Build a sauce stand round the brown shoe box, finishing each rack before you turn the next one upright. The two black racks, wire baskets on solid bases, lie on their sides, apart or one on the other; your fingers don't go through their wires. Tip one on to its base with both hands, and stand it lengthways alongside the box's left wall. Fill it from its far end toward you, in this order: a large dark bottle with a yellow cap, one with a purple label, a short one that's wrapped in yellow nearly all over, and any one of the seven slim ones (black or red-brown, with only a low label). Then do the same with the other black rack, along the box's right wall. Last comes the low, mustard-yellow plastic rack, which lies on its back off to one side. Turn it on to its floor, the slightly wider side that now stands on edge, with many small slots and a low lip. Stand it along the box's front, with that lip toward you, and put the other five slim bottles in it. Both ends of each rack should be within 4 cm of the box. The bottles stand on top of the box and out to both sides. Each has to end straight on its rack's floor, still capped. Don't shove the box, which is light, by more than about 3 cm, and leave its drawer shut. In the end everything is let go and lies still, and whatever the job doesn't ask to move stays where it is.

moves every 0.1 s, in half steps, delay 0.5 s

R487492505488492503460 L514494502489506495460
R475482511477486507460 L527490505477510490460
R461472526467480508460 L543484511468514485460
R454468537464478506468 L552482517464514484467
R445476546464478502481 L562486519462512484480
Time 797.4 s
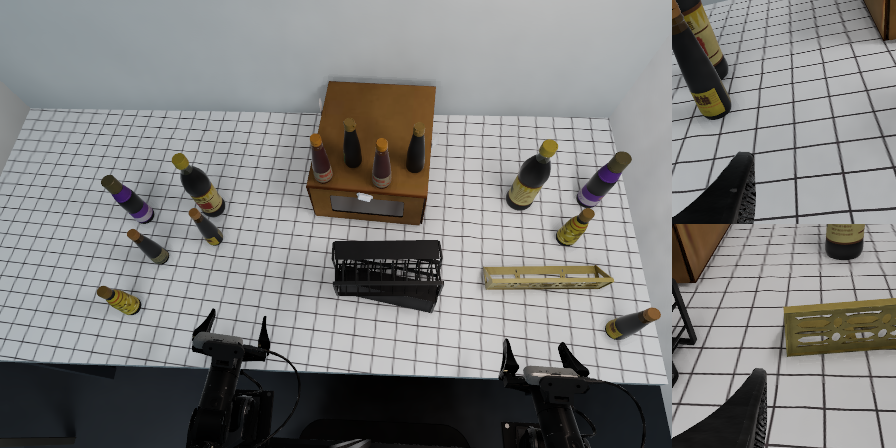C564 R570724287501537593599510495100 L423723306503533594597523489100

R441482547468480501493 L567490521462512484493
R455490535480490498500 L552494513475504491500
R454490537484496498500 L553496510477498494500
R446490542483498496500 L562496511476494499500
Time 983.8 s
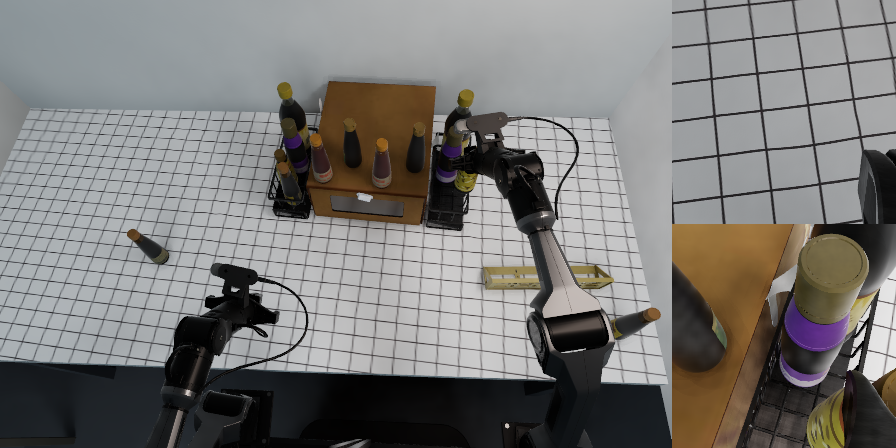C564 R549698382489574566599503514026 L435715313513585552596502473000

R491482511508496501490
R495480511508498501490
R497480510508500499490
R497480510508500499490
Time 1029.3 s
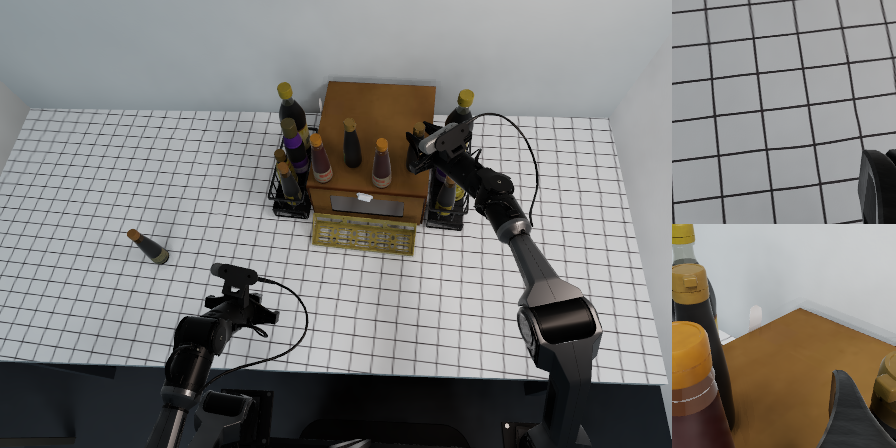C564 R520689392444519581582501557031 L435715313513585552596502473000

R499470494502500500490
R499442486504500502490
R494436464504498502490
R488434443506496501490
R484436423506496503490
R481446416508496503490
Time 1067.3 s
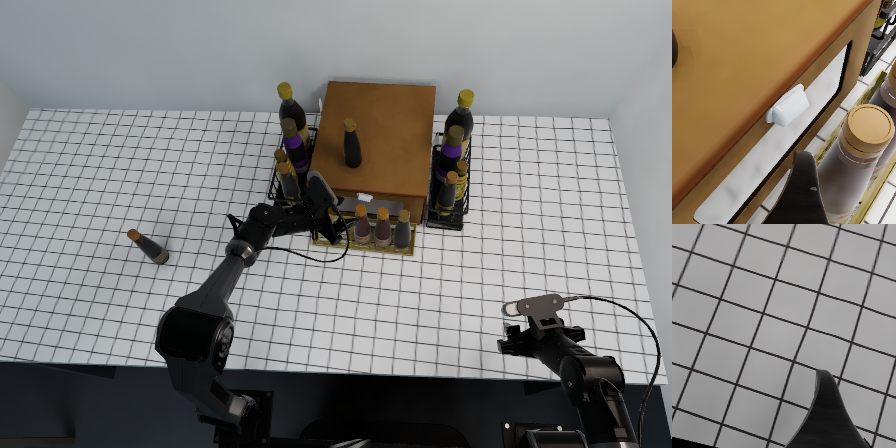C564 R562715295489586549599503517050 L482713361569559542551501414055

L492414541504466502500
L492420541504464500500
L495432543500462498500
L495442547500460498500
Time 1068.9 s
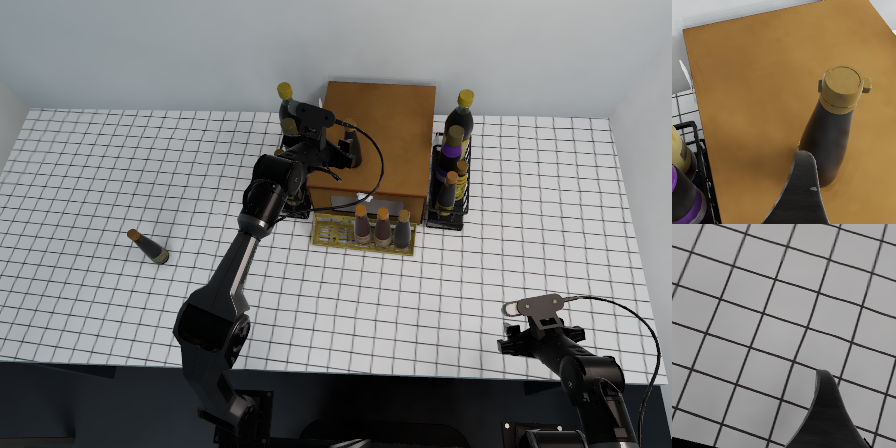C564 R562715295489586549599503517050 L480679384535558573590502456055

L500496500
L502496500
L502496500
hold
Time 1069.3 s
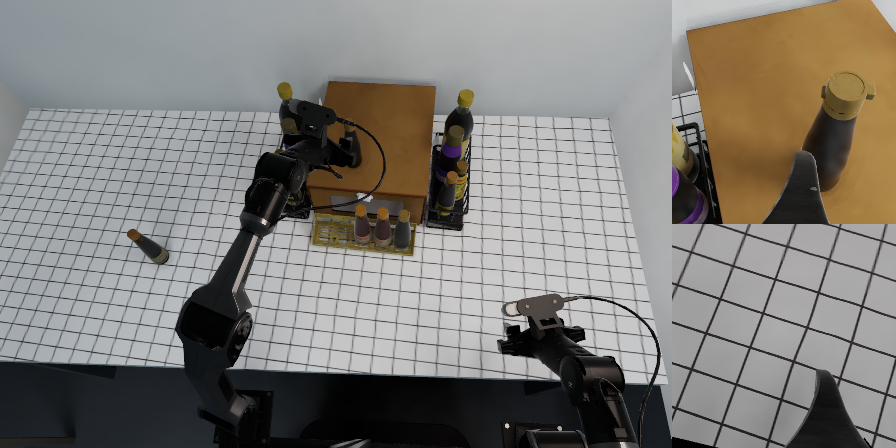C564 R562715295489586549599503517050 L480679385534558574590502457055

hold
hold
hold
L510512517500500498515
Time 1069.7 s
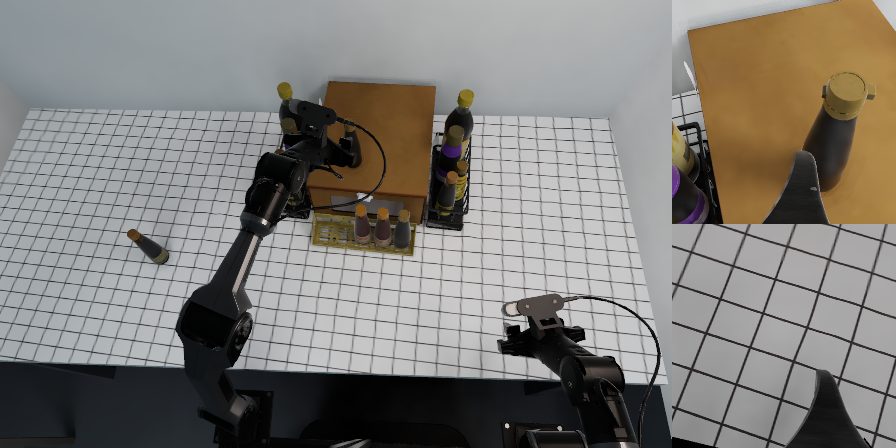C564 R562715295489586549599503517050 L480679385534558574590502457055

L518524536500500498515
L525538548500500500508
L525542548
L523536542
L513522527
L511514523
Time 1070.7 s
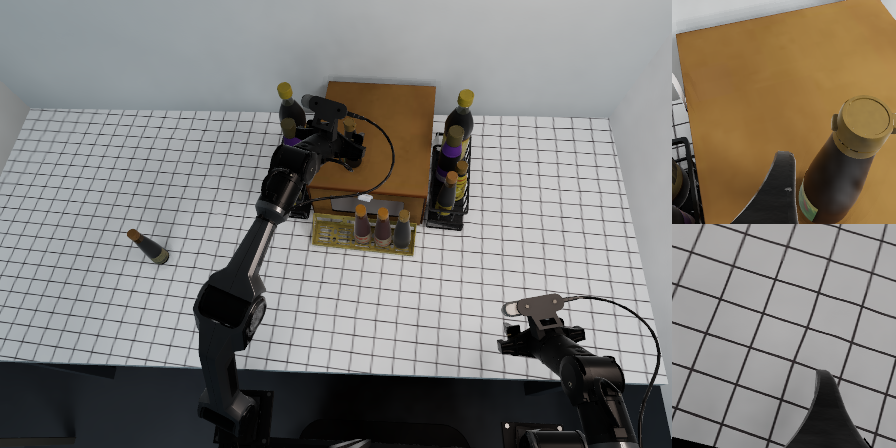C564 R562715295489586549599503517050 L484686393534558574590502457069

L508514515
L508512515
L505512513
L503510508
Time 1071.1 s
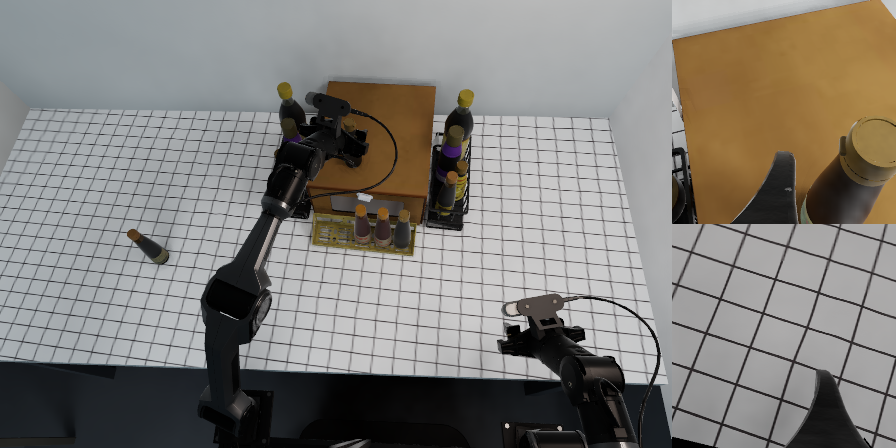C564 R562715295489586549599503517050 L486687396534558574590502457069

L500508502
L500506500
L500506500
L500506500
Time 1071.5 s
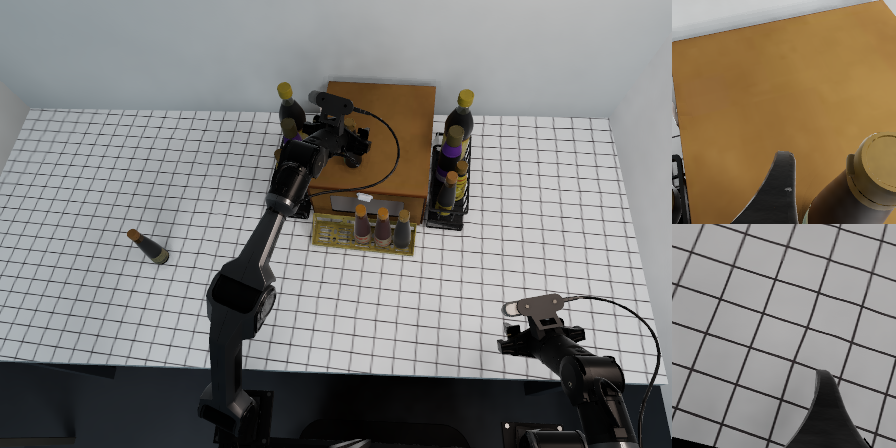C564 R562715295489586549599503517050 L487689399534557574590502457069

L500506500
hold
hold
hold
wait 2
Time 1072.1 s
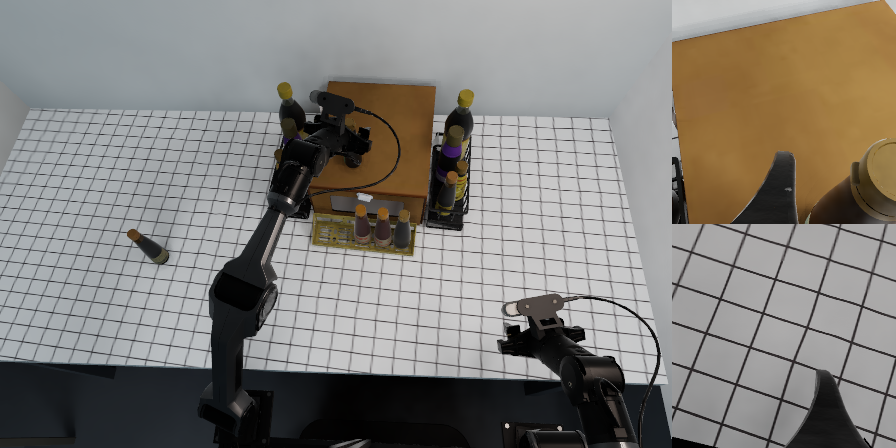C564 R562715295489586549599503517050 L487690400534558574590502457069

L500498500502500498460
L500500500500500498460
L500500500500500500460
L500498500502500500463
L500498500502500500476
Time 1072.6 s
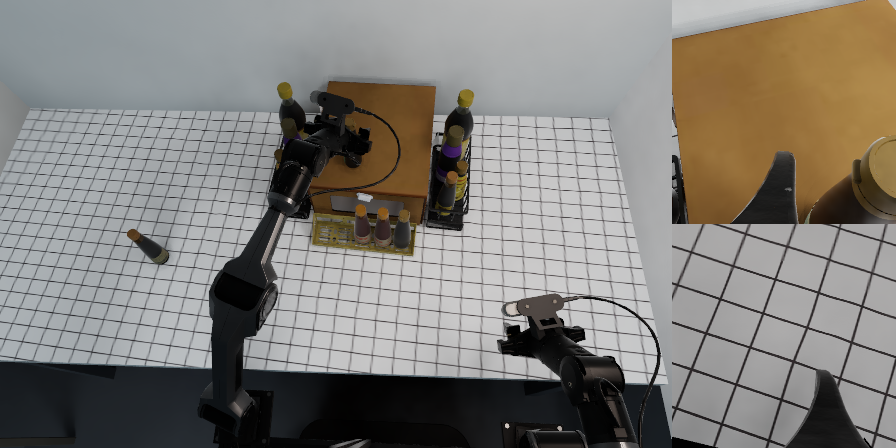C564 R562715295489586549599503517050 L487690399534558574590502457069

L500498500500500500477
L500498500500500500477
L500498500500500500477
L497468492502502500490
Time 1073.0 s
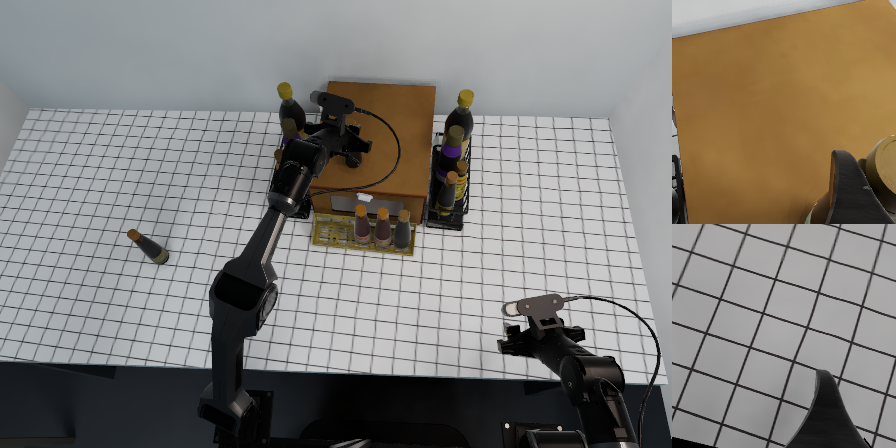C564 R562715295489586549599503517050 L487691399534558574590502457024

L497440486504504498490
L492434465502516500490
L490434447504528500490
L483446431504534498490
L476456426506536497490
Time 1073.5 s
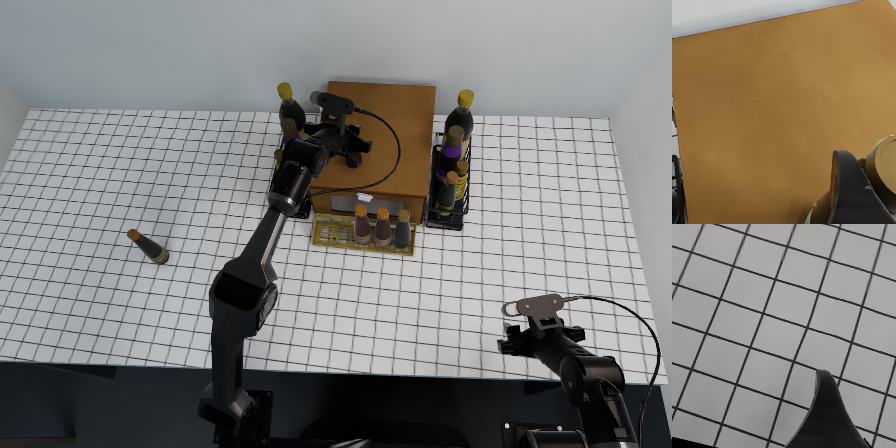C564 R562715295489586549599503517050 L487691399534558574590502457024

L474470424506532495490
L474478426508530495490
L472490431510526495490
L473496433512526495490
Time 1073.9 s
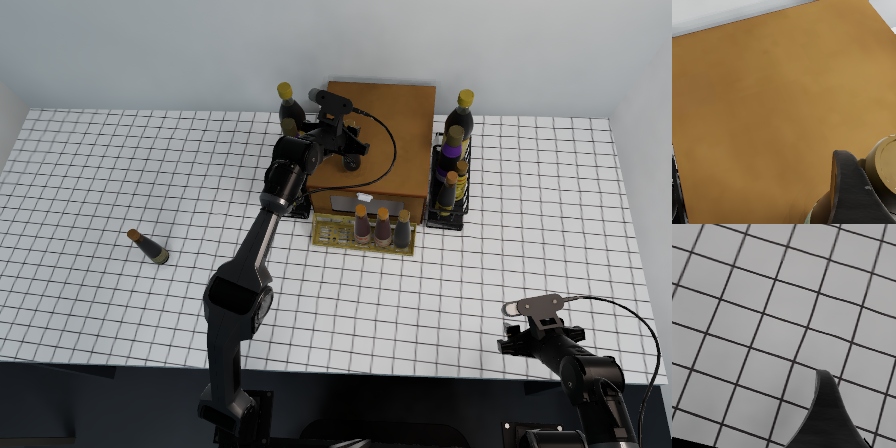C564 R562715295489586549599503517050 L487685393540560569586502449024

L475510440510524495490
L478522446508524495490
L487534455508526497490
L492542461506528497490
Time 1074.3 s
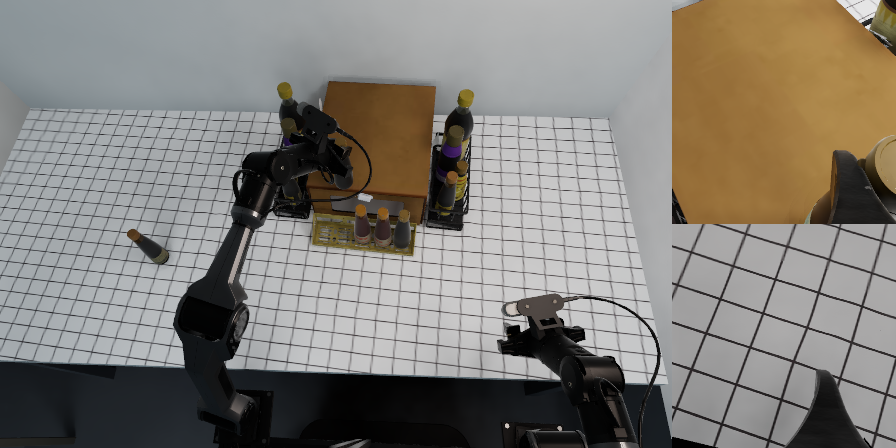C564 R562715295489586549599503517050 L482685380552561560575501434024

L501550470506530497490
L505554473504532496490
L510556481503528494490
L513554487501524494490
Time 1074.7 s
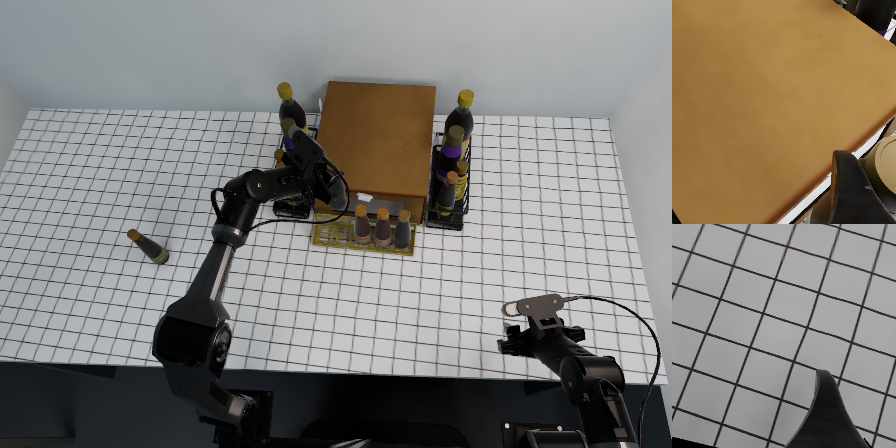C564 R562715295489586549599503517050 L478691370560560552564501423024

L511546491501518494490
L510524495501512494490
L506516497501508494490
L506512497499506494490
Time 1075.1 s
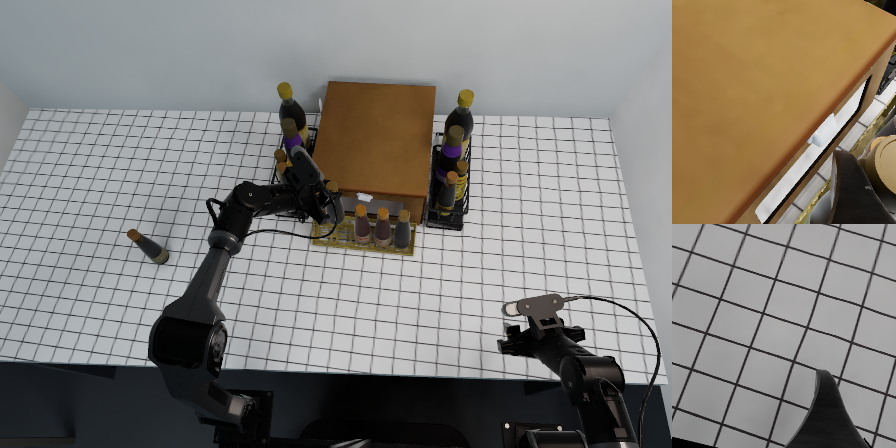C564 R562715295489586549599503517050 L477701365568560543551503414024

L506514497499504494490
L506512497499504494490
L504510500499502492490
L504508502499502492490
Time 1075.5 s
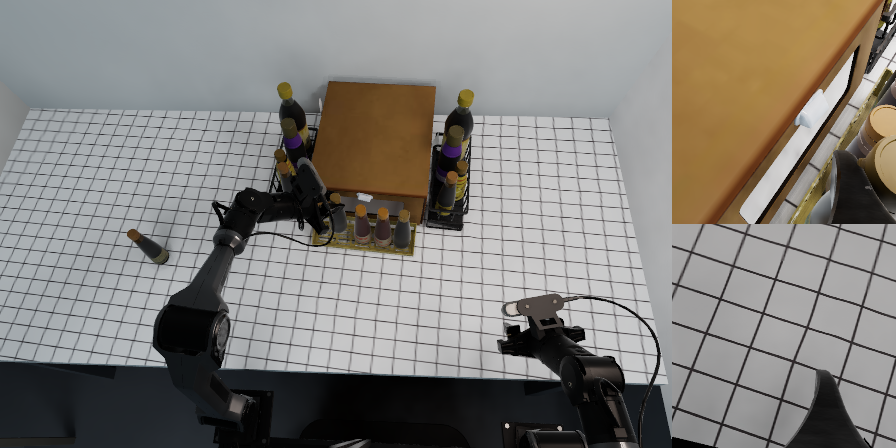C564 R562715295489586549599503517050 L477710364571560537544504410024

L504508502499502494490
L502508502
hold
L502496502499500494490
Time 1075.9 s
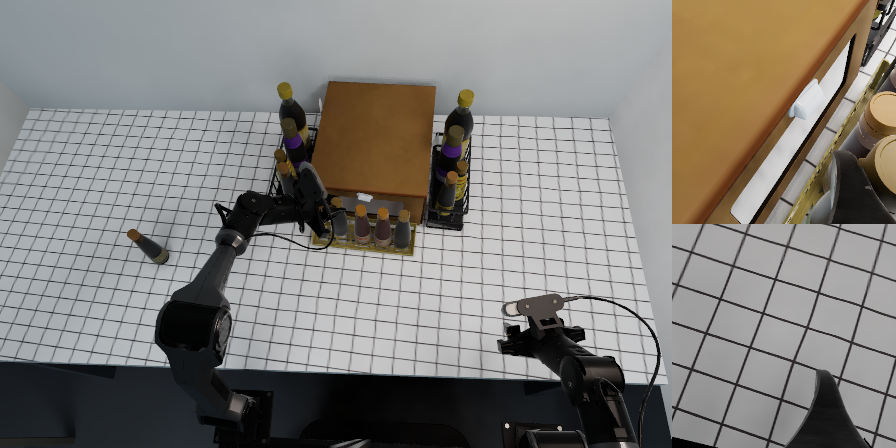C564 R562715295489586549599503517050 L478713363572560535541504409024

L502492502499500494490
L502490502499500494490
L502490502501500494490
L502490502501500494490
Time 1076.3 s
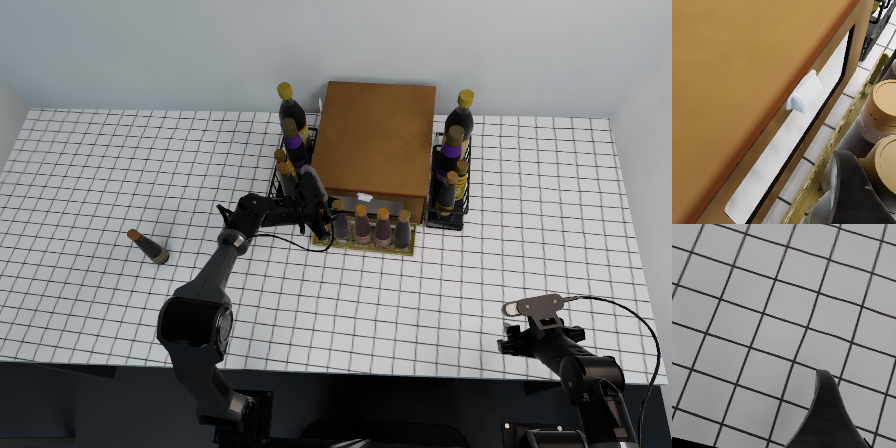C564 R562715295489586549599503517050 L478716363573559534540503409024

L502492502
L502494500
L504498498
L504498498
hold
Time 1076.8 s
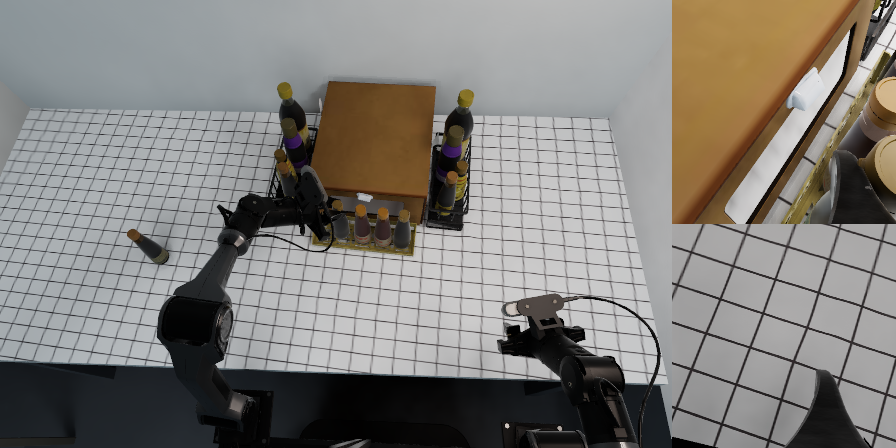C564 R562715295489586549599503517050 L478717363573559534540503409024

hold
hold
hold
L500514500
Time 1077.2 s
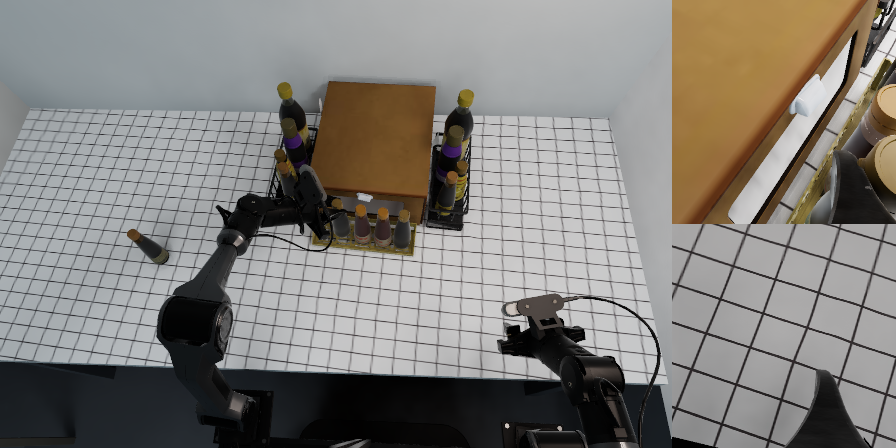C564 R562715295489586549599503517050 L478716364574557535541503409024

L500526500
L500534500
L498534502
L496530504
L496524504
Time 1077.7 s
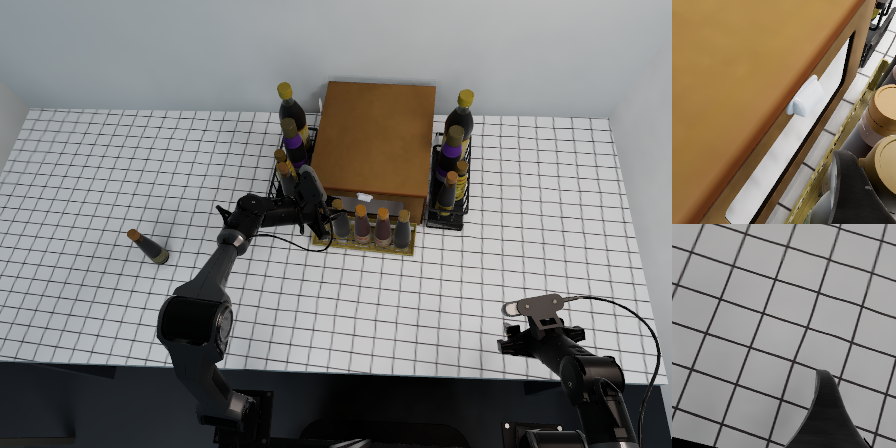C564 R562715295489586549599503517050 L478716364574557534540502409024

L498522504
L498522504
L496524504
L496520502
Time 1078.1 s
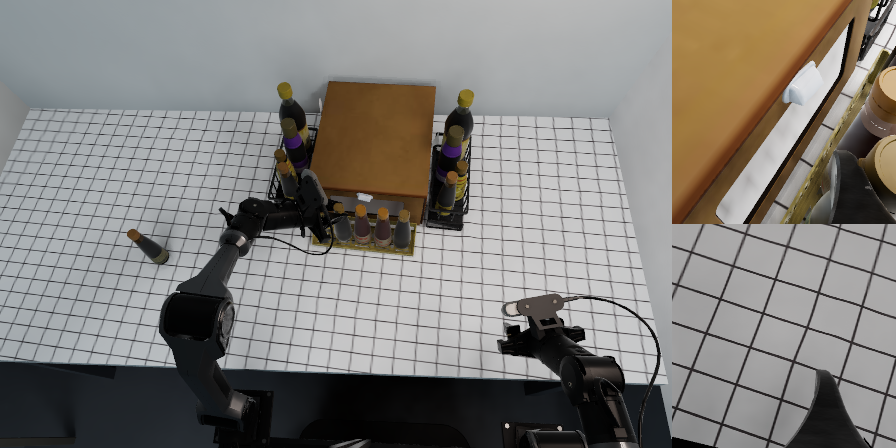C564 R562715295489586549599503517050 L479720363575557533539502408023

L496514500
L498508500
L498506500
L498506500
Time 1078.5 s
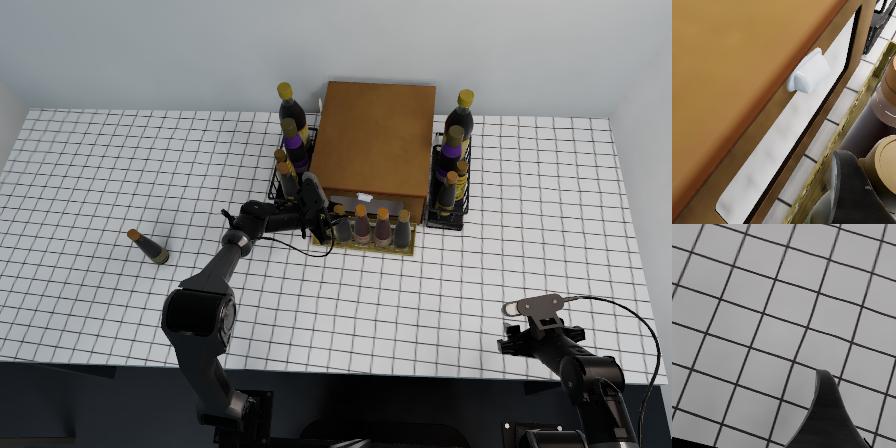C564 R562715295489586549599503517050 L478723364575557534540502408023

L498506500
L498504500
hold
hold
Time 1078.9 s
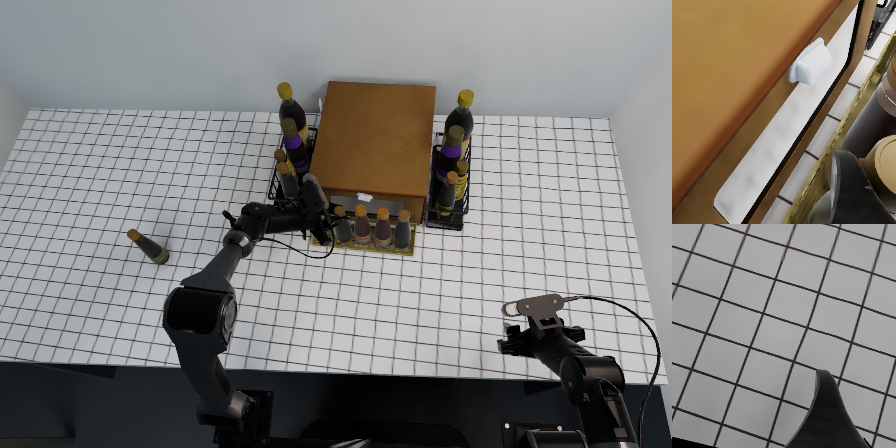C564 R562715295489586549599503517050 L478725364575557534540502408023

L498502500498498500540
L498502500498500500540
L498502500500500500539
L500502498500500500520
L500502498500500502505
hold
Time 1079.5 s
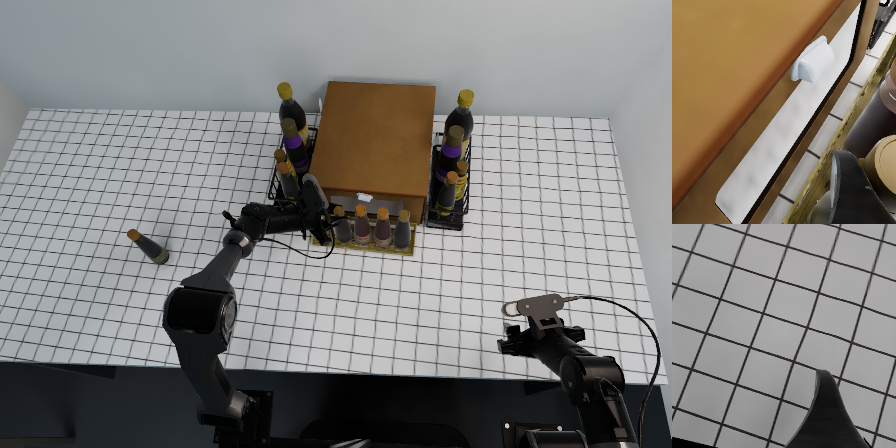C564 R562715295489586549599503517050 L478725364575557534540502409027

hold
hold
L481488490
L462474482
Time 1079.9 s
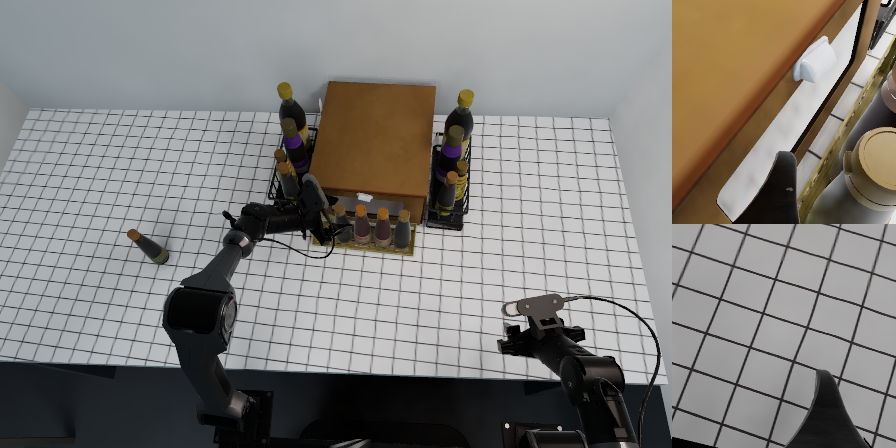C564 R562715295489586549599503517050 L478725364575557535541502409069

L445462476498498500500
L436458471496496500500
L431464471492490501500
L427470472490482503500
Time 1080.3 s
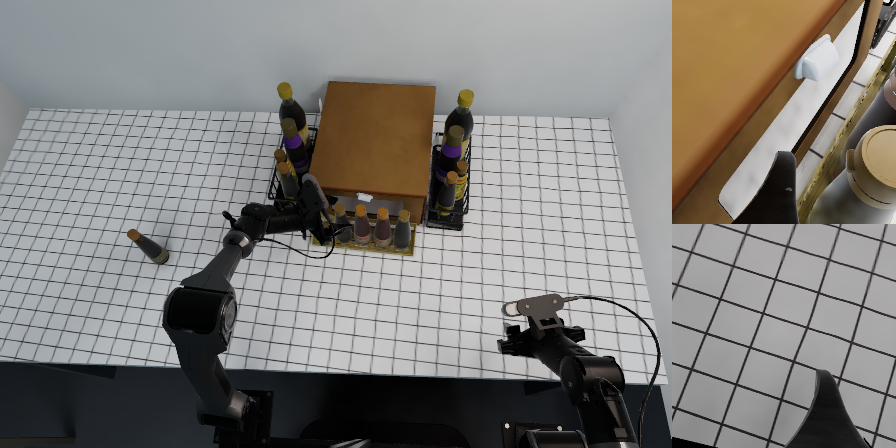C564 R562715295489586549599503517050 L478725364574557535541503409069

L423476476488474503500
L419480479486468503500
L417486481486462503500
L414488485488458505500
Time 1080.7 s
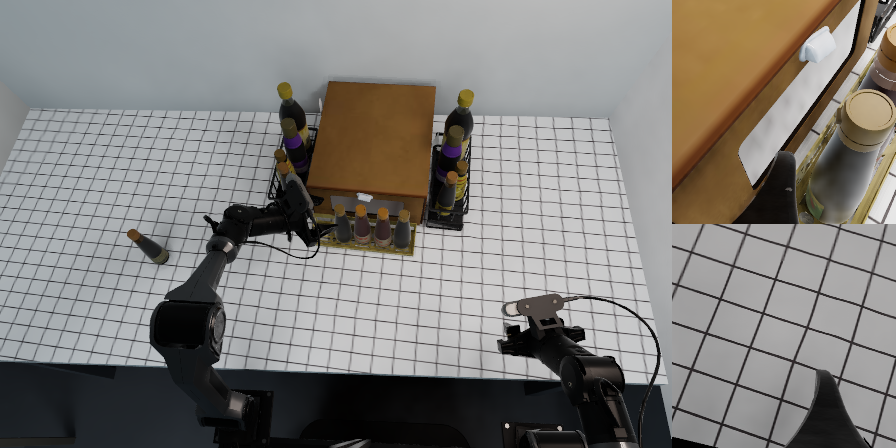C564 R562715295489586549599503517050 L469719361573557537544503410069

L412490487490456505500
L410492490492456505500
L410494490492456505500
L410494490495454507500
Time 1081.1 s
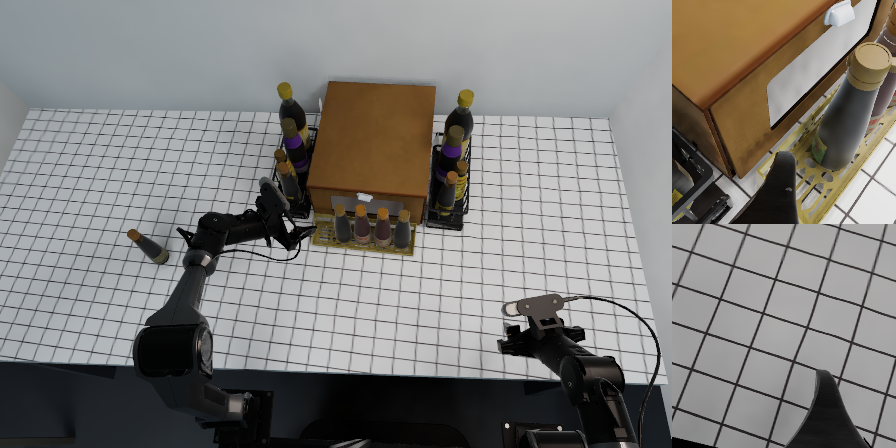C564 R562715295489586549599503517050 L457714357566561544556499417069

L408494490497454506500
L408494488497454506500
L406494488497456506500
L408494488497458506500
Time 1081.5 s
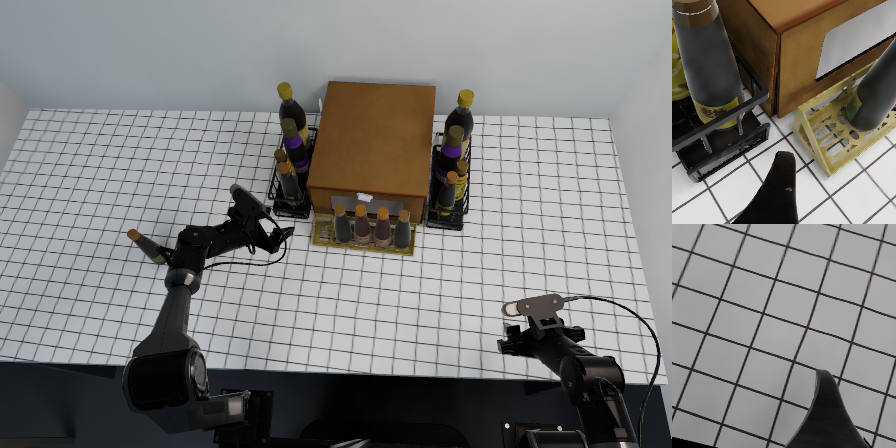C564 R562715295489586549599503517050 L443712355553564555574496433069

L408496488499458508500
L408496488499458508500
L406498486497458508500
L406496486497460508500
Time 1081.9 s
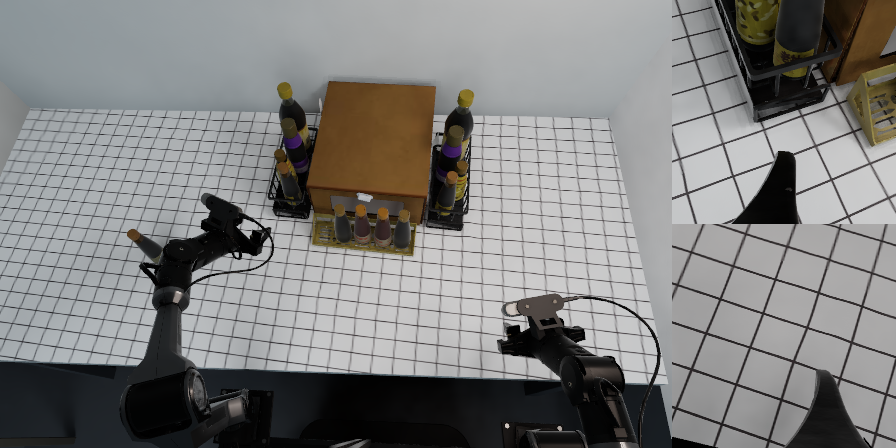C564 R562715295489586549599503517050 L430710352536567565588497453069

L406496486497460506500
L406498486497460506500
L406496486499458506500
L404494486499458506500
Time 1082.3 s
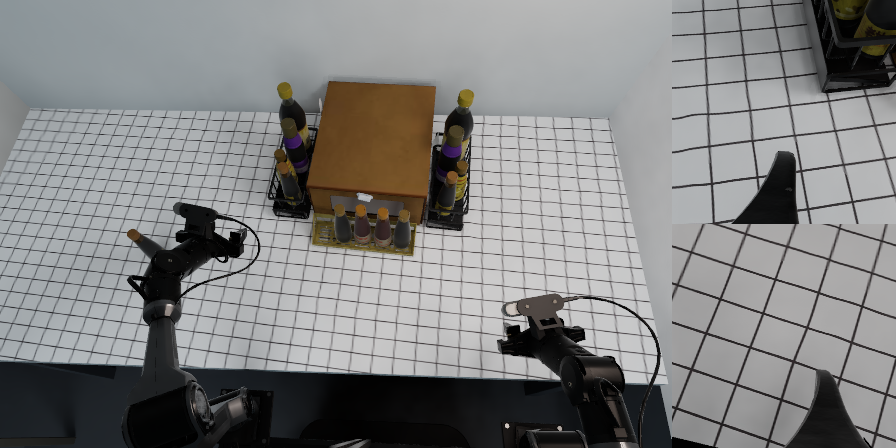C564 R562715295489586549599503517050 L416709350518569570597500475069

L404492488500456504500
L404490488500456504500
L402490490500456504500
L403494492502456504500
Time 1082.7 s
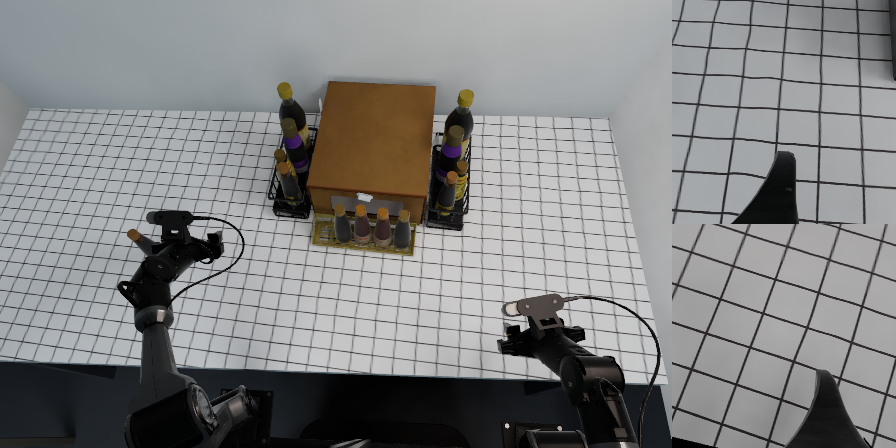C564 R562715295489586549599503517050 L402710348501572570600502497069

L429496498502470502500
L437496499504472502500
L442496500504474502500
L440496500504472502500
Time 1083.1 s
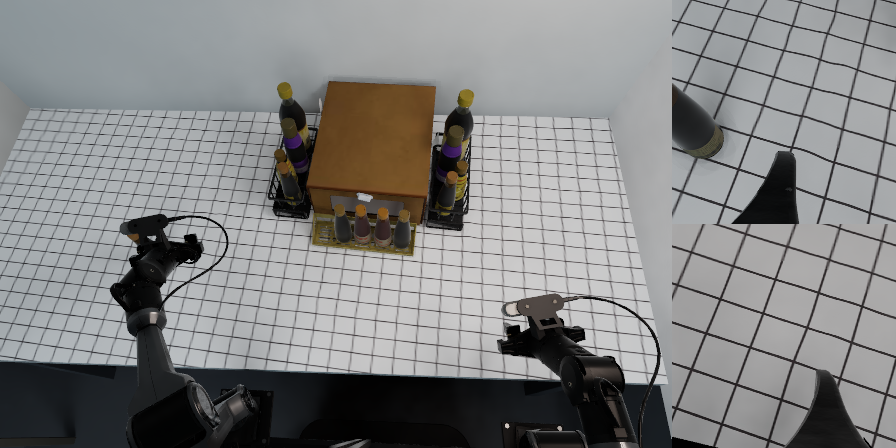C564 R562715295489586549599503517050 L388709345484573567598504520069

L450496503504480502500
L458498506504484502500
L465502512504488504500
L467502512504490504500
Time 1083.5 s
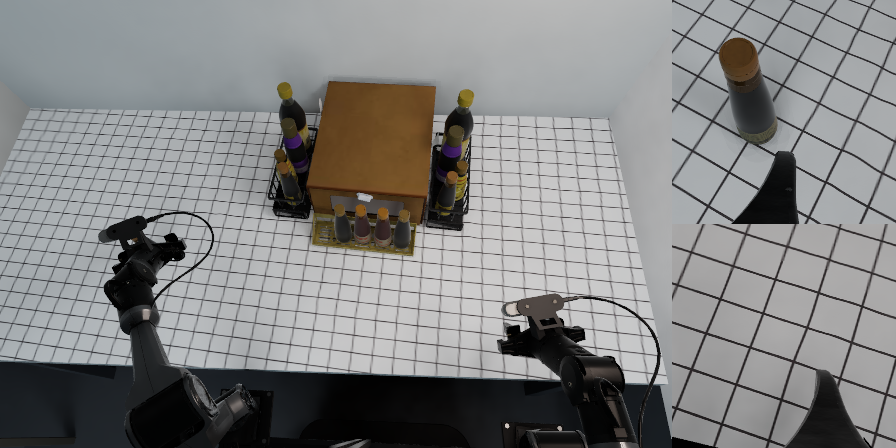C564 R562715295489586549599503517050 L377710343472573563593503538069

L467502512502490504500
L471500511502492504500
L471500513504492504500
L471500511504492504500
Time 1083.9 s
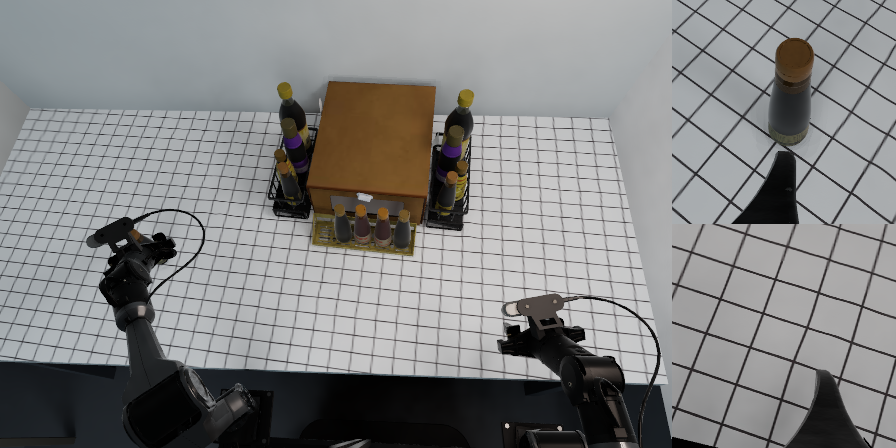C564 R562715295489586549599503517050 L371710343466573560588502548069

L475498511504494504500
L481494510
L485492510
L487492507
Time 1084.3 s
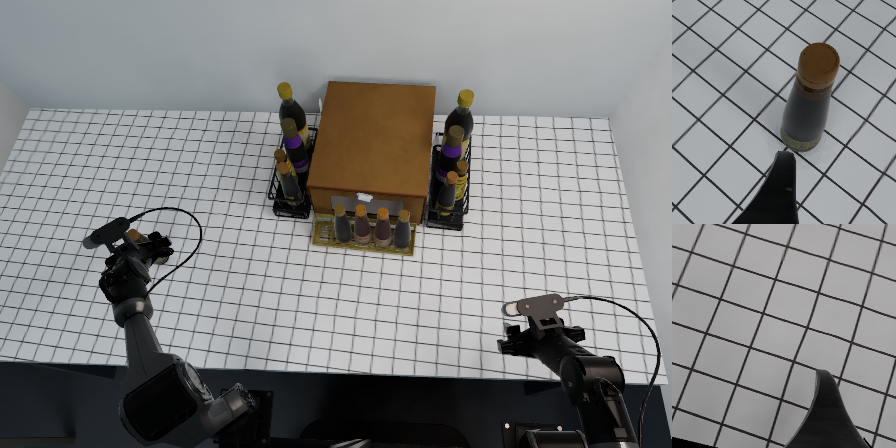C564 R562715295489586549599503517050 L368712343463572558585502552069

L487494507
L489494507
L491494507
L494496505
